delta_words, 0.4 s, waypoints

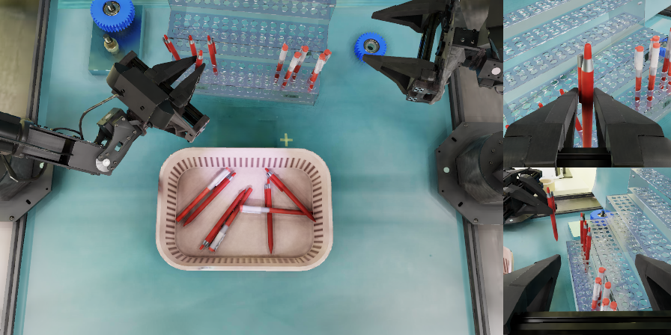R 189 525 306, -96 12 27, 27 0 96, 63. L -74 589 292, 60 19 78, 76 18 -63, 11. Camera 793, 2 98 21, 100 -2 0

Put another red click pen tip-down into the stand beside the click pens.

R right 0 open 1 L down 16 away 43 tipnear 2 ccw 15 tipright 11 close 11
